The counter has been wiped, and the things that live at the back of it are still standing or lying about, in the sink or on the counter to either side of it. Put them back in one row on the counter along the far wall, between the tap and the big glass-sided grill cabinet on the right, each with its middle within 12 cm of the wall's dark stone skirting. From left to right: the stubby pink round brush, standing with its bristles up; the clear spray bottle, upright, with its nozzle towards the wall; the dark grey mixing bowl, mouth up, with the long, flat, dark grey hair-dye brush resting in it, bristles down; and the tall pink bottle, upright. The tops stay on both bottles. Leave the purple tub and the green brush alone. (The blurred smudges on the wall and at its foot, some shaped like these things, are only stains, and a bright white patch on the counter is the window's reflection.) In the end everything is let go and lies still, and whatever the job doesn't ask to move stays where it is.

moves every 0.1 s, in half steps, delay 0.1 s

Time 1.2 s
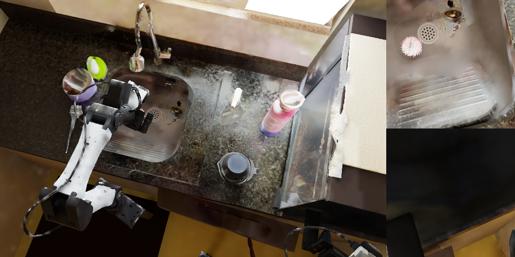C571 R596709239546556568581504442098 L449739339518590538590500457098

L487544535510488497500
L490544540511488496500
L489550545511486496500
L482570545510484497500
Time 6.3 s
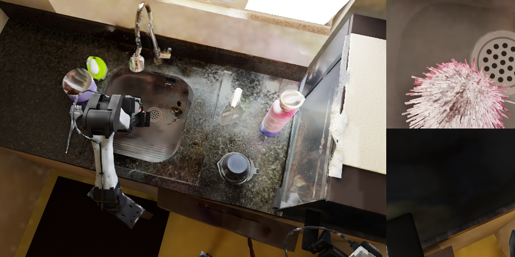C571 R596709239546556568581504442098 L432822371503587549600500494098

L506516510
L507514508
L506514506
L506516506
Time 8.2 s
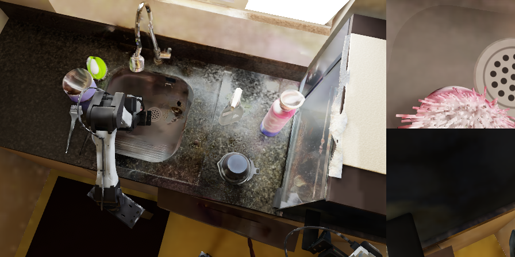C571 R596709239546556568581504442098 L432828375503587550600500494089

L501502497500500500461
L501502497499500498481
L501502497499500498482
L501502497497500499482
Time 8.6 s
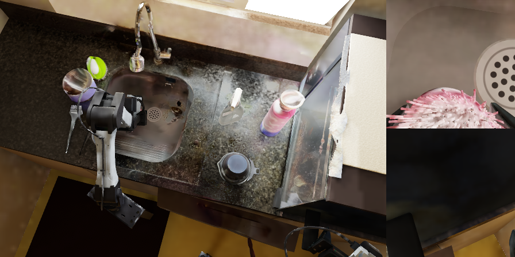C571 R596709239546556568581504442098 L432828375503586550600500494058

L501502497497500499482
L501492497
L501480497
L501456497
L500432496
L501434502
L502444515
L502466515
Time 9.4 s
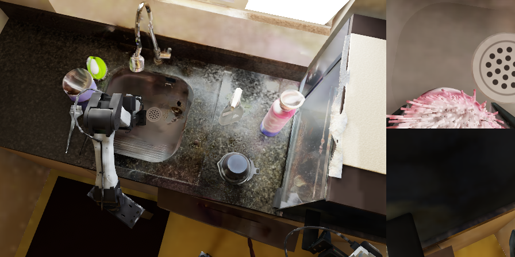C571 R596709239546556568581504442098 L432824373503588547600500494058

L501478506
L500478509
L502476512
L501478513506500499490
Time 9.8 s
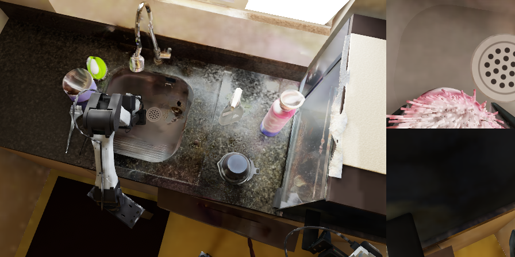C571 R596709239546556568581504442098 L432822373503588547600500494058

L500486509
L499496503
hold
hold
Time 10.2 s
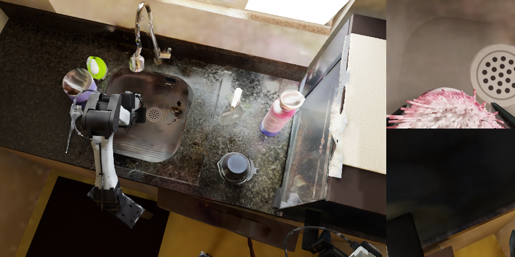C571 R596709239546556568581504442098 L432820374503587549600500494058

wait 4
L517484502503504501490
L531470503504506500490
L561436503507512501490
L584410506510516501490
L596394508507516501491
L594396505505514502491
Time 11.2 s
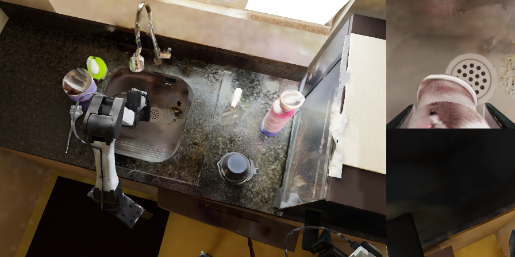C571 R596709239546556568581504442098 L443809375508584553599500486050

L584404503499510503491
L579404511497506504490
L574398522496502505490
L569394530496500505490
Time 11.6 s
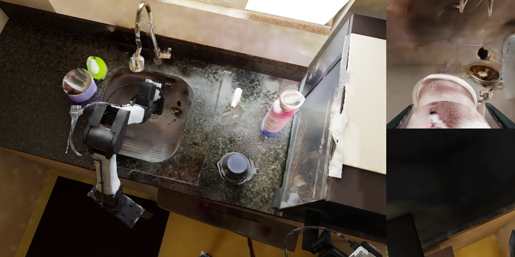C571 R596709239546556568581504442098 L457794377513582556598499478050

L565398539494498506490
L559404545491496508490
L556416558488494507490
L552438569486494508490
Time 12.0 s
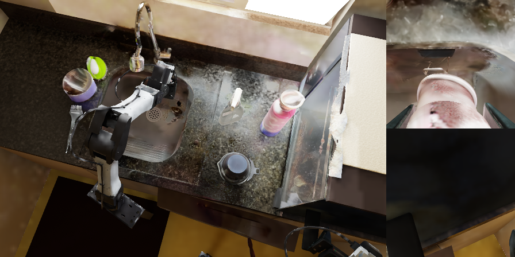C571 R596709239546556568581504442098 L473771389516579559597499475050

L538484564480496509490
L525520553476496511490
L521530546476498511490
L513530527481498511490
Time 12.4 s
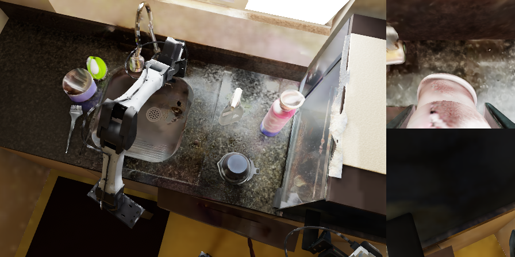C571 R596709239546556568581504442098 L482760403516579559597498476050

L513538532483500510490
L515548531482500508490
L518556540483500507490
L509558520483500507490
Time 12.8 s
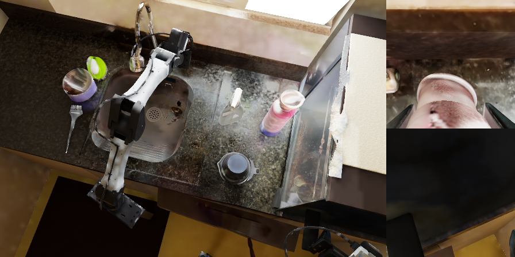C571 R596709239546556568581504442098 L486760412515581557597498477050

L499564498482500508490
L495560487483500507490
L498554492490500506490
L499552498491500505490
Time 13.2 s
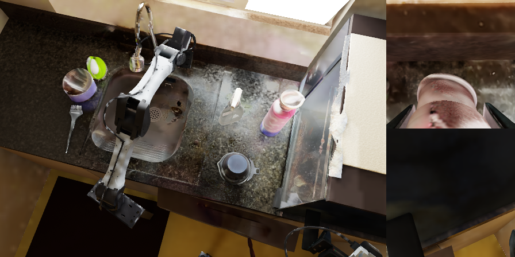C571 R596709239546556568581504442098 L486766413513584552597499477050

L499554498491500505490
L499556498490500503490
L500554500493500504490
L500548500493500504490
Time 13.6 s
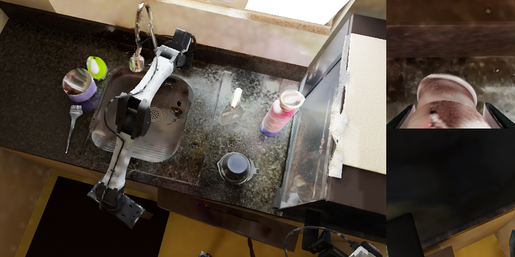C571 R596709239546556568581504442098 L486769413512585551597500477050

L502550499495500503490
L500550500493500504490
L500546500495500503490
L500540500495500503490
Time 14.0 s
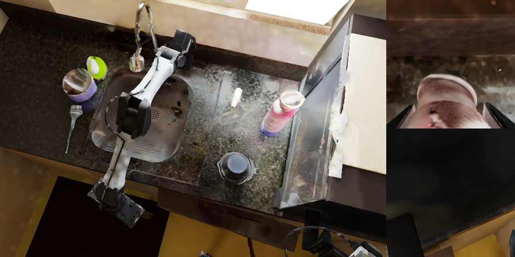C571 R596709239546556568581504442098 L486771413512586550597500477050

L500534500
L500534500
L502534499
L499530498
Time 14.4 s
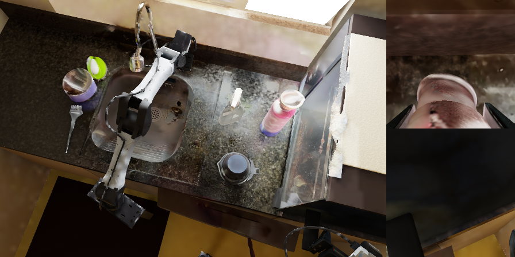C571 R596709239546556568581504442098 L486772413512586550597500477050

L500520500
hold
L501494502
L501492502
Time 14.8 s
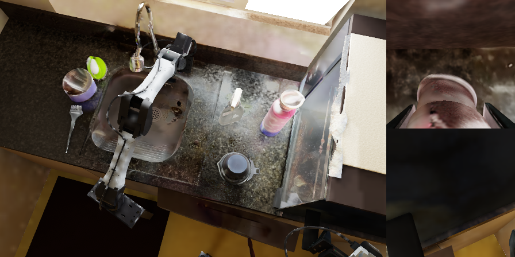C571 R596709239546556568581504442098 L486776413511587548597500477050

L501492502
L501494502
L501494502
L501494502
L501494502
L501494502
L501494502
L501494502
L500496500
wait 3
L503484485497506502490
L508470470494512506490
L516462443490522510490
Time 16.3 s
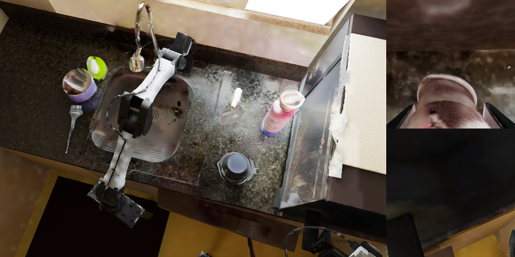C571 R596709239546556568581504442098 L486776413511587548597500476050

L523454423485532515490
L519450432490530510490
L519452423486534512490
L514466414484538516490
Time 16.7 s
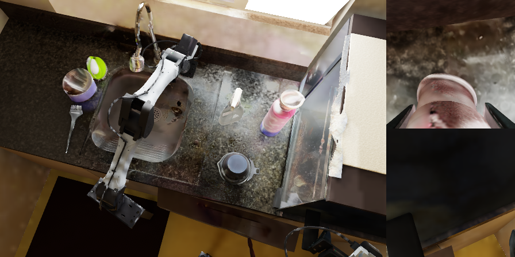C571 R596709239546556568581504442098 L490772405511590542594505465050

L513482405477542520490
L518492401475544521490
L520498397473546522490
L521500394473546522490
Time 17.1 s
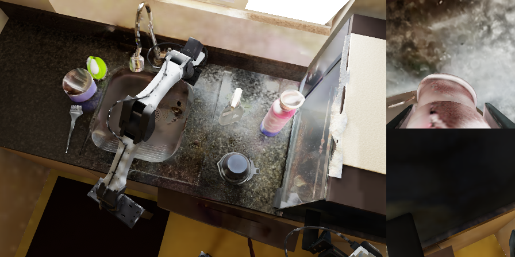C571 R596709239546556568581504442098 L493771394509594533585510448050

L519500391475546521490
L518500389477544520490
L510496407481534515490
L510494412483534514490
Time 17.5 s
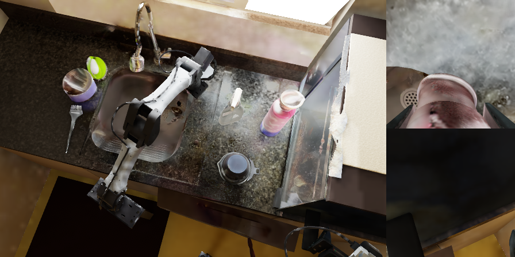C571 R596709239546556568581504442098 L499774380505598521571511430050

L508496415485532513490
L503498420484530512490
L504504429485526511490
L500506443487520510490
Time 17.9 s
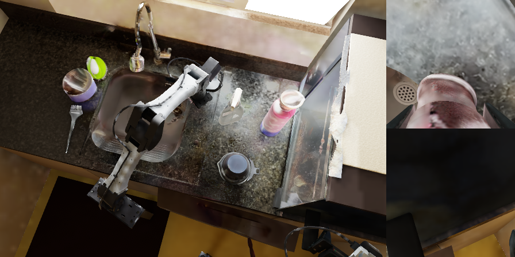C571 R596709239546556568581504442098 L502776370502599515559511420050

L493508451487516510490
L493506458489514509490
L490506462488512507490
L488504466490508506490
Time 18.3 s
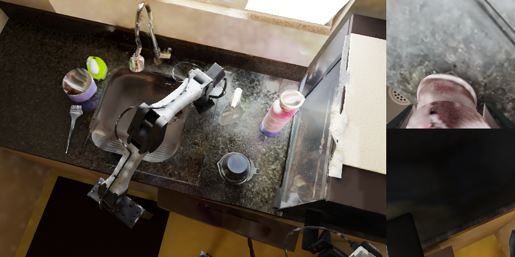C571 R596709239546556568581504442098 L504778365500599512553510416050

L486508471490506506490
L486510476490504506490
L488510479491504505490
L488516479491504505490
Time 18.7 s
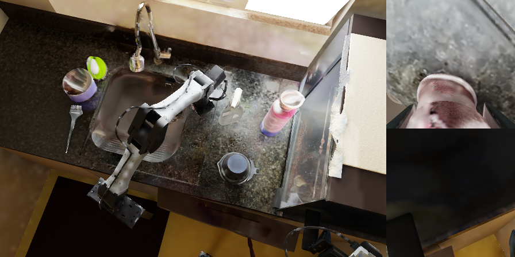C571 R596709239546556568581504442098 L504779364499599511551510415050

L488518479491504505490
L488516479491504505490
L488512479491504505490
L488510479491504505490
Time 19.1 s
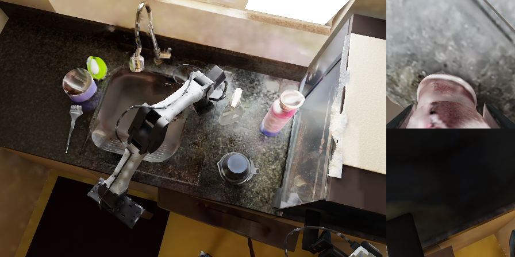C571 R596709239546556568581504442098 L504780364499599511551510414050

L488510479490502506490
L489508481491502505490
L492506486493502504490
L492506486493502504490
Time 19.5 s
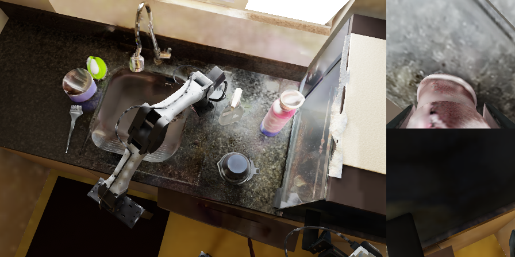C571 R596709239546556568581504442098 L504780363498599510550510414050

L492506486493500504490
L494506490494500501490
L496504493
L499504498
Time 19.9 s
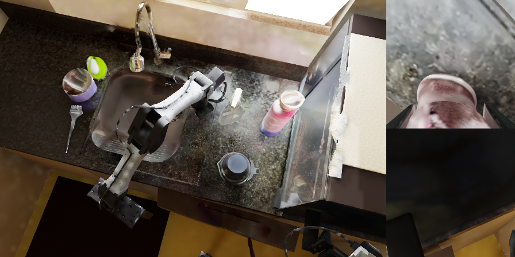C571 R596709239546556568581504442098 L503781362497600508549508413050

L500504500
L500504500
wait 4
L502504499500500500540
L502504499500500500540
L501500502502500499530
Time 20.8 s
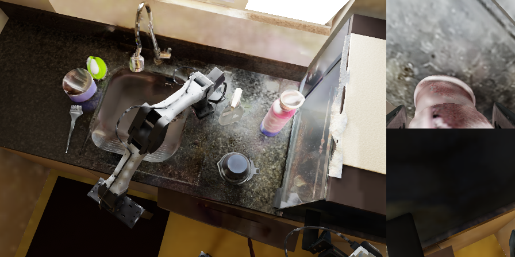C571 R596709239546556568581504442098 L502781361497600506549507413076

L502494508504500500506
L503494510
L503494510
L503494510
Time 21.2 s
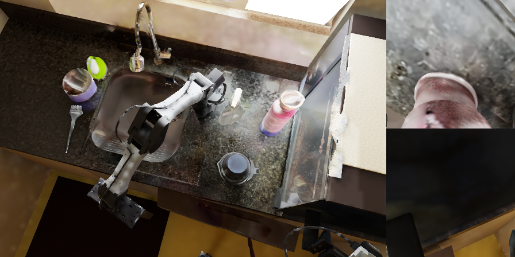C571 R596709239546556568581504442098 L502782360497600505549506413093

L503494510
L502482508
L503470505505500497500
L502440503509500495500
L500414500508500493500
L499378494517496486500
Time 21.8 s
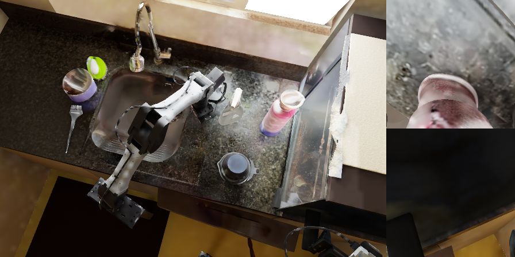C571 R596709239546556568581504442098 L503780361498600506549507413093

L499352489525492479500
L492384477531486473500
L491432471535480469500
L491492471534476467500
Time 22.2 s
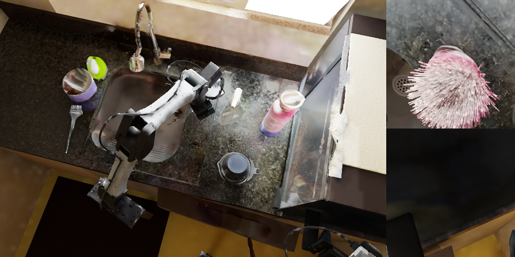C571 R596709239546556568581504442098 L501763357506598517552511415093

L500518484536474462500
L510518501542472456500
L518502511546472451500
L525484520551470448500
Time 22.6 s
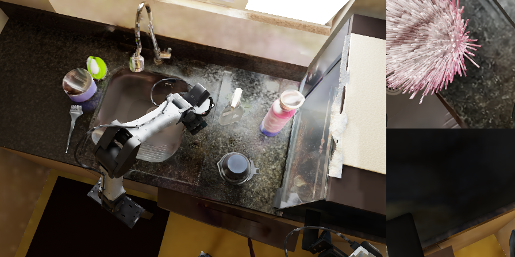C571 R596709239546556568581504442098 L495770348514595528562514423093

L529472527553470447500
L529464532553468447500
L526460534552468450500
L523454533552468450500
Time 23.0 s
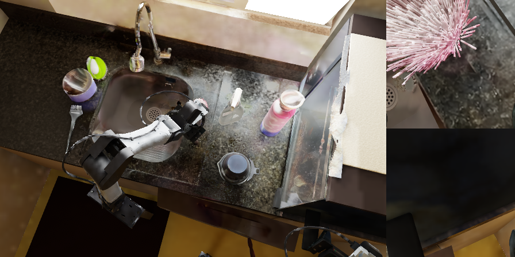C571 R596709239546556568581504442098 L495773346525586545571516432093

L522450531552468450500
L517450527552468450500
L515450523552468450500
L512450521550468449500
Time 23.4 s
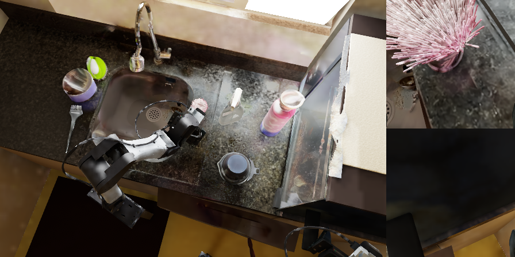C571 R596709239546556568581504442098 L496775347531568566582516445093

L508456518550468449500
L505462518537474459500
L500466512535474460505
L499462510536472454505
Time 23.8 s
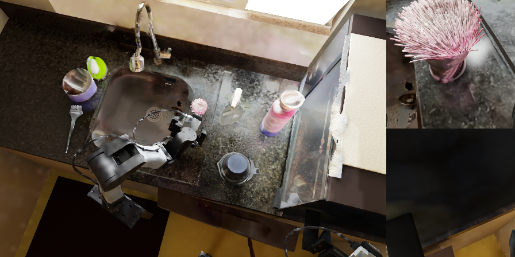C571 R596709239546556568581504442098 L497774347533550580589511456094

L497470506531476462500
L494472506523482471500
L495460512517486477500
L497462511512490480500
